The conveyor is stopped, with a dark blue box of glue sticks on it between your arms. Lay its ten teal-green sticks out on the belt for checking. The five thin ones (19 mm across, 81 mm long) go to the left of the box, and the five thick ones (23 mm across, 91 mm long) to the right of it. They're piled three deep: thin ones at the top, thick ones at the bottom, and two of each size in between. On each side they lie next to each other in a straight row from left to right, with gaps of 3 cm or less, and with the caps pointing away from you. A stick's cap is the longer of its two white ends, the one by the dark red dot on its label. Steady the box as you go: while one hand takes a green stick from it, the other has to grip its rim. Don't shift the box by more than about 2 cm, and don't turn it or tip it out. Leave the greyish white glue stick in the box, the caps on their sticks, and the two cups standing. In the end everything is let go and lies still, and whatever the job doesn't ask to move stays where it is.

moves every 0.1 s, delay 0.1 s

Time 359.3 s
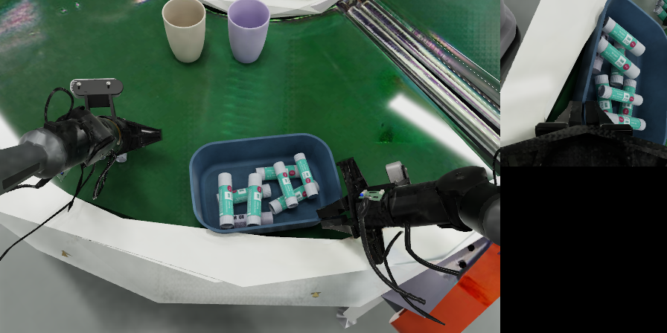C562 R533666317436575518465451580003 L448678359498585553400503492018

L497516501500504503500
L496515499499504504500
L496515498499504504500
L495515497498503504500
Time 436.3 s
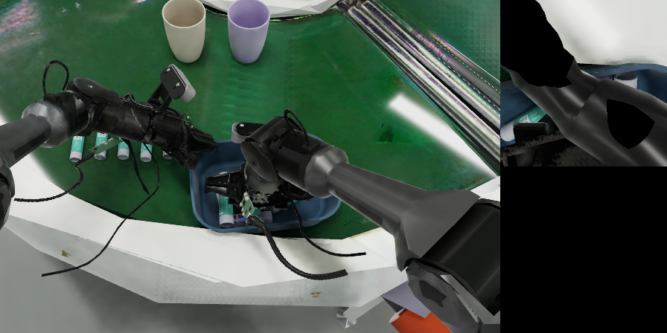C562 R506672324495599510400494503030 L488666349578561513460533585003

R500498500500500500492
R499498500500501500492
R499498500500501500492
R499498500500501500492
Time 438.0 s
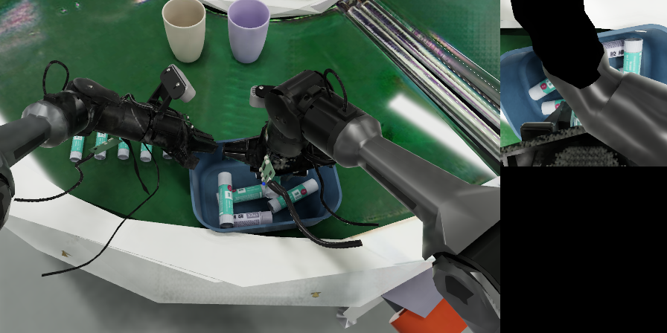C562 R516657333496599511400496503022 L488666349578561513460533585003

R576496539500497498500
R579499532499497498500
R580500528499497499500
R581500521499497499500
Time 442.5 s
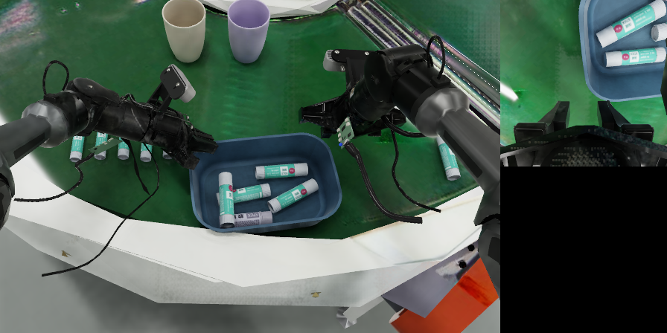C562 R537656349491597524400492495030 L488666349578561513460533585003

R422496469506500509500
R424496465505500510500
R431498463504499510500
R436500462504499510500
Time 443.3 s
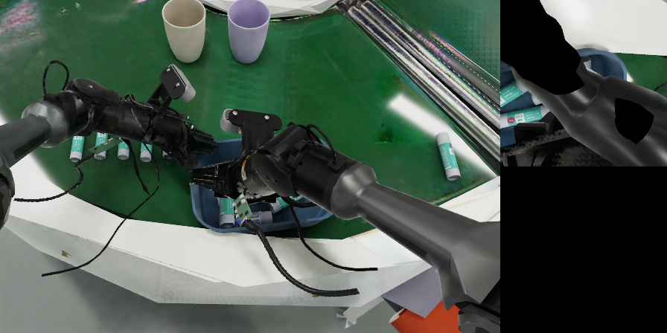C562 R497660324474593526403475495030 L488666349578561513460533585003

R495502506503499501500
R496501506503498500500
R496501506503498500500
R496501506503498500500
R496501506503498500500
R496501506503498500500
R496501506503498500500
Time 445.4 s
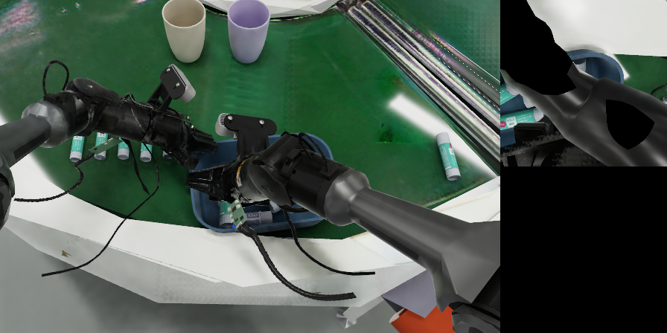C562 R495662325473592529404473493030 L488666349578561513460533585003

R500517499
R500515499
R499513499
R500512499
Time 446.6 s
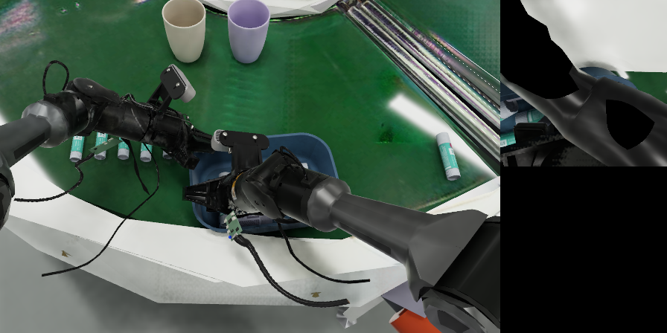C562 R494672325473592529404474492030 L488666349578561513460533585003

R501501499
R501501499
R501501499
R501501499
R501501499
R501501499
hold
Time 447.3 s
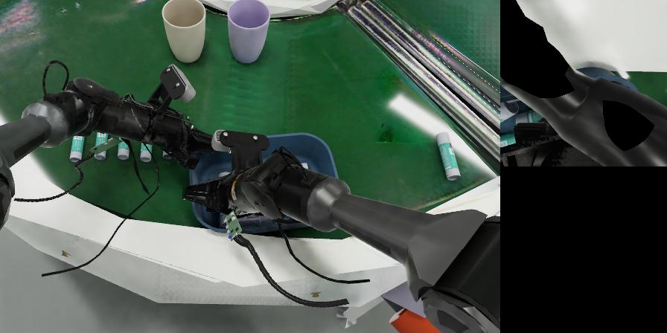C562 R494672325473592529404474493030 L488666349578561513460533585003

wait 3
R500500500500500500495
R500500500500500500495
R500500500500500500492
R500500500500500500492
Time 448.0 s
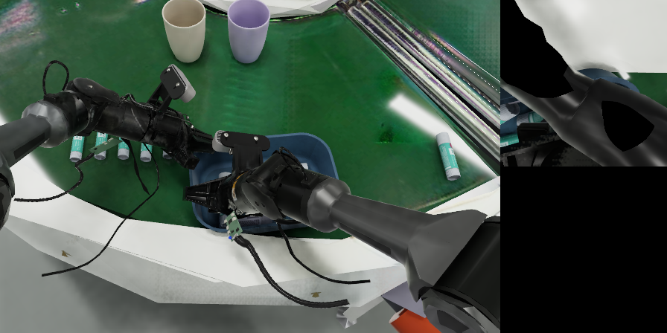C562 R494672325473592529404474493025 L488666349578561513460533585003

R500500500500500500492
R500500500500500500492
R500500500500500500495
R500500500500500500495
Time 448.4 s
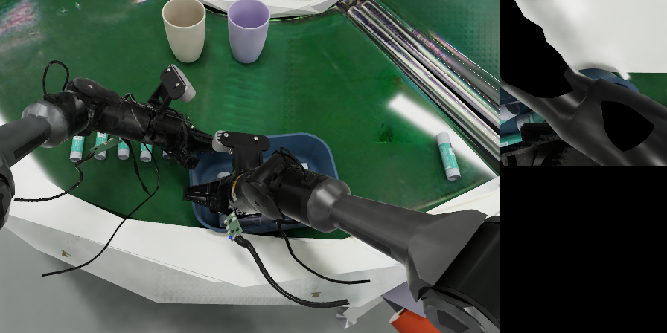C562 R494672325473592529404474493022 L488666349578561513460533585003

R500500500500500500506
hold
hold
hold
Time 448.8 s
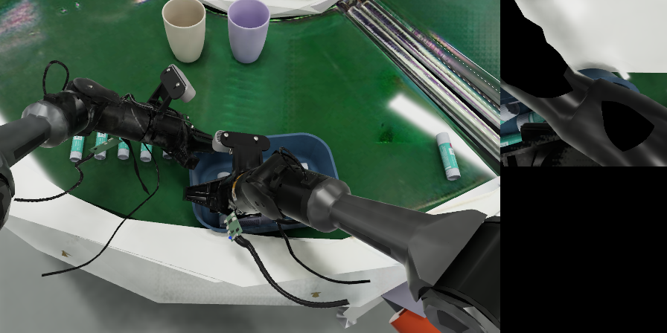C562 R494672325473592529404474493022 L488666349578561513460533585003

R500485500
R500471500
R510454507500501499500
R520441516502501498500
R542456530503501496500
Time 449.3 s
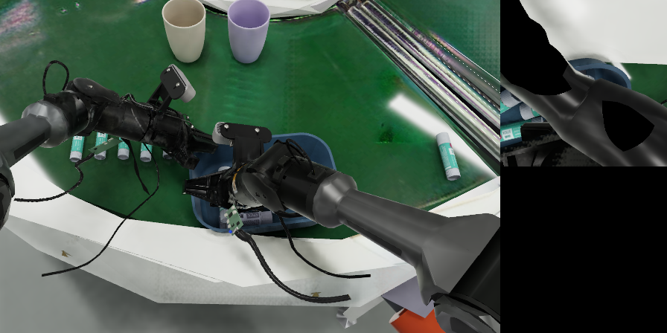C562 R496665326474592529403475494022 L488666349578561513460533585003

R558476539503501494500
R569491540502500492500
R571495538501500492500
R572496532501500493500
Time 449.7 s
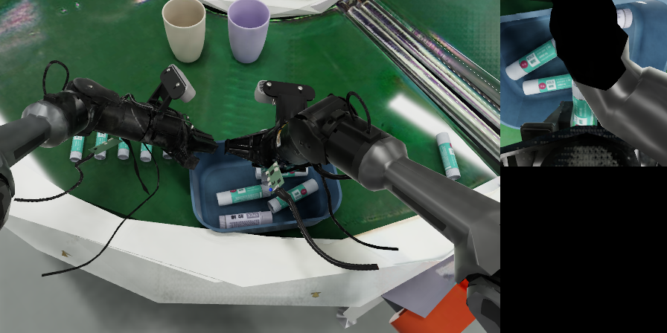C562 R514657339481593532402481495022 L488666349578561513460533585003

R573497529500500494500
R576498523500500494500
R577499518499500494500
R578501512498500494500
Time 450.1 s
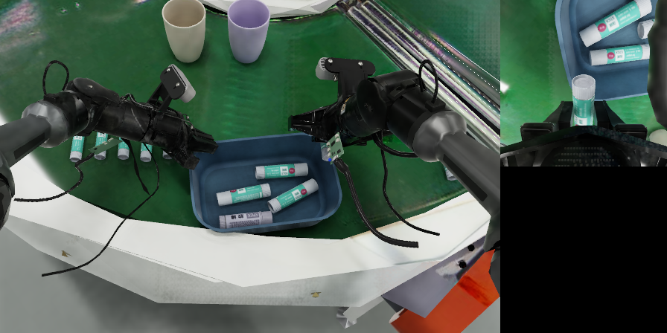C562 R542657351489593534401490495022 L488666349578561513460533585003

R578502506497500494500
R578503500497500495500
R578503496497500495500
R570513492496500496500
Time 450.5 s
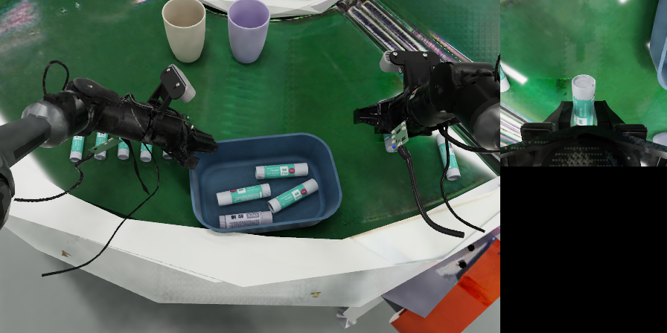C562 R565657354496594534400497496022 L488666349578561513460533585003

R562524490496499497500
R540537491497499499500
R523543495
R508540498
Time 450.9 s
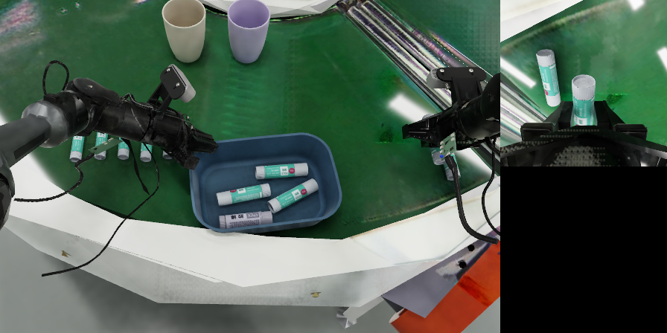C562 R585667351500595531400501495022 L488666349578561513460533585003

R502534500
R500524501
R500517501
R500513500
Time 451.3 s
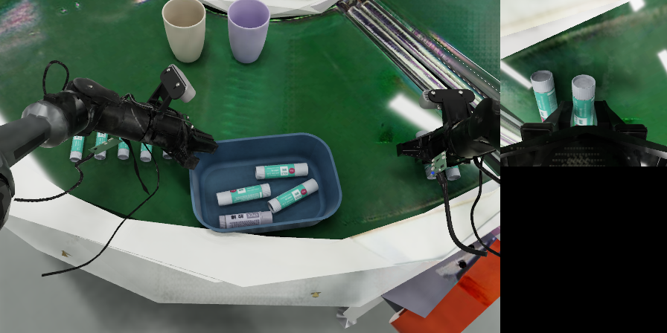C562 R586677351499595531400501494022 L488666349578561513460533586003

R500511500
R500507500
R500504499
R500504498
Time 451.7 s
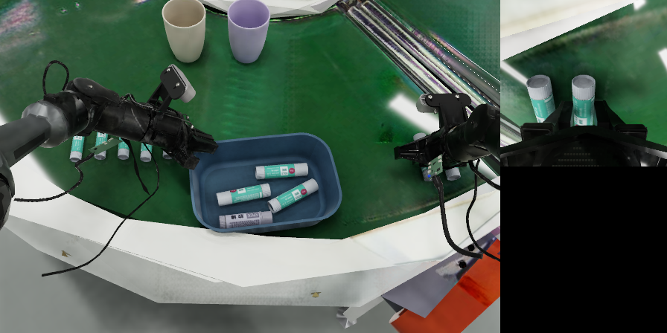C562 R586678352499595532400501494022 L488666349578561513460533586003

R500503498498502502500
R500503497498502502500
R499503497498502502500
R499503498498502502500
R499504497498502502500
R499503497498502502500
R499503497498501502500
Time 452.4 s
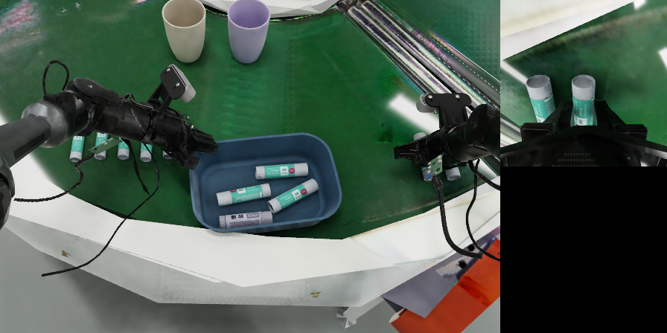C562 R586679352500595532400501494022 L488666349578561513460533586003

R499503497498501502500
R499503497
R499503498498502502500
R499503498498502502500
R500503497
R499503497
R499503498
R499503498
R499503497
R499503497
R499503498
R499503498
R499503497
R499503498
R499503497
R499503497498501502514
R499503498498501502508
R499503498
R500501498
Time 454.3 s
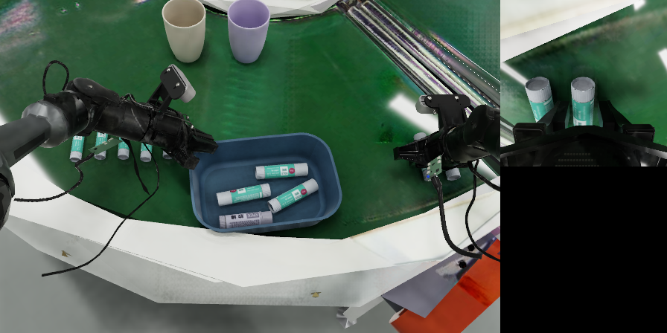C562 R586679351499595532400501495031 L488666349578561513460533586003

hold
hold
hold
hold
hold
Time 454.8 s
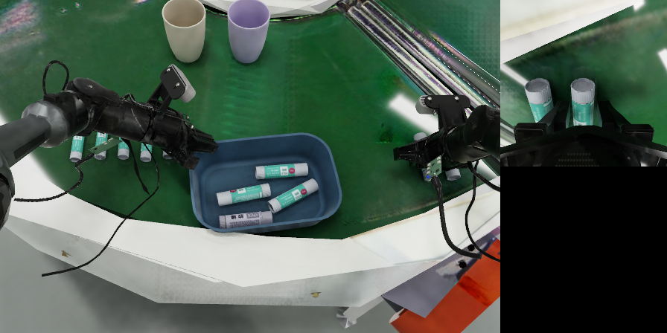C562 R586680351499595531400501495030 L488666349578561513460533586003

R499485500
R499470501
R491449501500504502500
R483433502500507504500
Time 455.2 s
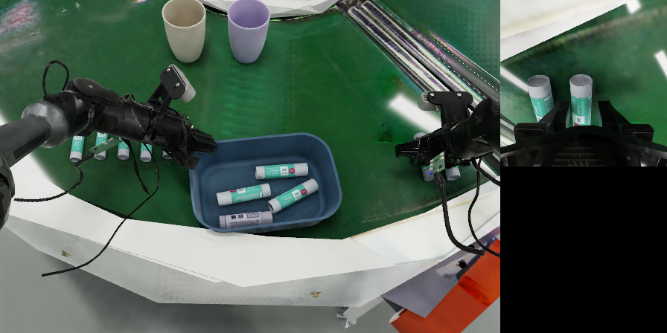C562 R585675351497596529400499496030 L488666349578561513460533586003

R463441499497515507500
R445455495495520510500
R435476491493525511500
R433489489492528511500
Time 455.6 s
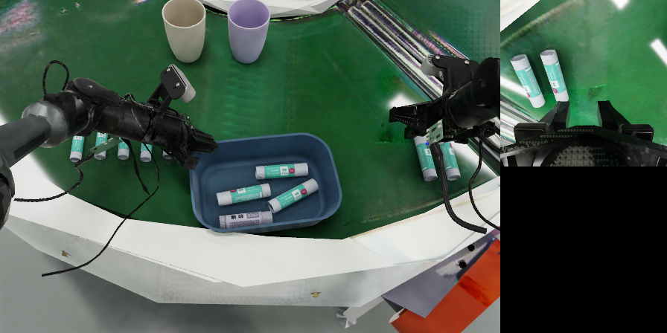C562 R573658351494596527401491513030 L488666349578561513460533586003

R435495486491529510500
R436497483491530509500
R438498479491530507500
R440499477491530506500
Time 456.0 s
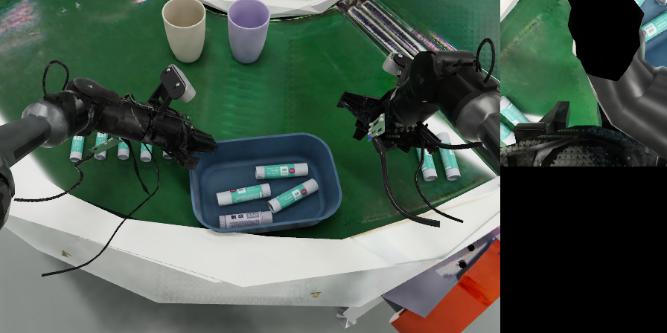C562 R550656346491598519412483544030 L488666349578561513460533586003

R443499473491530504500
R445500470490531502500
R453511470489528499500
R459522470488526497500
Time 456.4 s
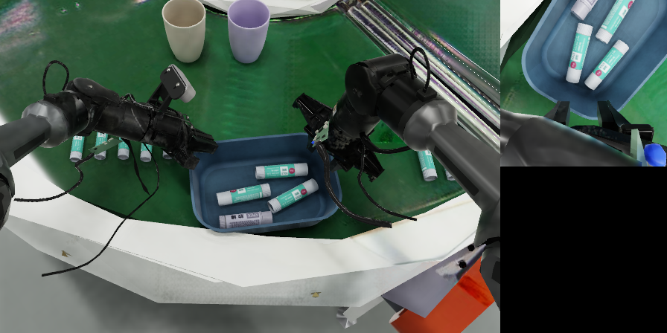C562 R530656337491599512433485573030 L488666349578561513460533586003

R476532478488518494500
R489535485489511493500
R499523493493504494500
R503511495497501495500
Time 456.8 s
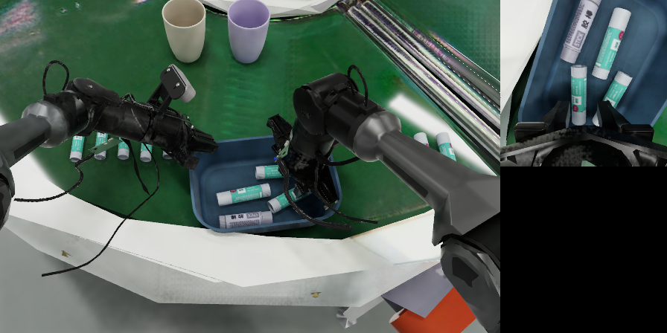C562 R521665331496600502449496586030 L488666349578561513460533586003

R503503497499500497500
R503501497499499497500
R503501497499499497500
R503500497500499497500
R504501497499499497500
R504501497499499497500
R504501497499499497500
R504501497499500497500
R504501497499500497500
R504501497499500497500
R504501497499499497500
R504501497499499497500
R503501497
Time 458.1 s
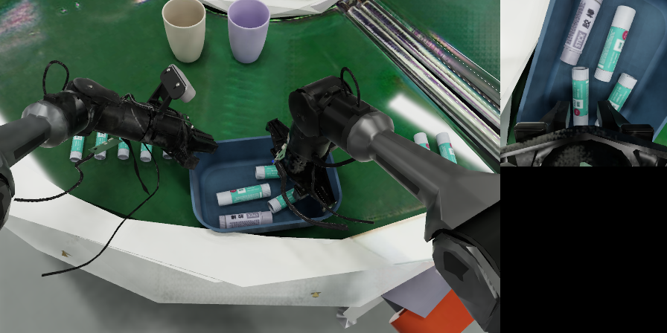C562 R521666331497600501449498586030 L488666349578561513460533586003

R503501496
R503501496
R503501496
R503501497
R503501496
R502501497
R502501496
